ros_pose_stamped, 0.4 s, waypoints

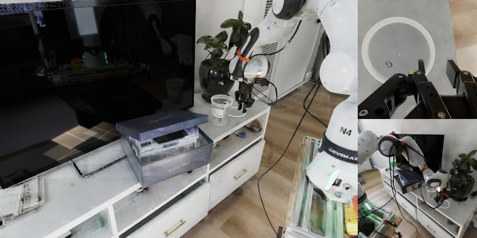R 411 -501 49, 0 1 -100, -83 55 1, 35. Camera 124 688 686, 43 -74 -51, -86 -50 0
pose: {position: {x: 0.4105, y: -0.5013, z: 0.0489}, orientation: {x: -0.472, y: 0.882, z: 0.004, w: 0.001}}
gripper: {position: 0.0351}

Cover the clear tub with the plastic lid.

pose: {position: {x: 0.4103, y: -0.5037, z: 0.0329}, orientation: {x: -0.475, y: 0.880, z: 0.001, w: -0.003}}
gripper: {position: 0.0348}
